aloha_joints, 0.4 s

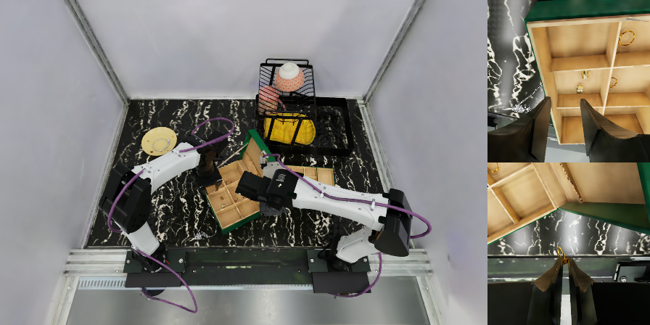R joints 67 83 72 -69 22 64, 133 -78 156, 40 -1 -92, 2 -100 3, 7. L joints -36 98 71 -59 -6 -58, 238 125 84, 12 6 -99, 39 -92 -1, 33. Camera -167 -3 955, 51 1 -86, 0 -100 -1
[-0.623, 1.717, 1.244, -1.037, -0.109, -1.008, 0.40, 1.173, 1.452, 1.249, -1.210, 0.379, 1.112, 0.09]

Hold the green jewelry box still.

[-0.444, 1.623, 1.243, -1.015, -0.010, -0.892, 0.49, 1.149, 1.711, 1.431, -1.208, 0.372, 1.086, 0.00]
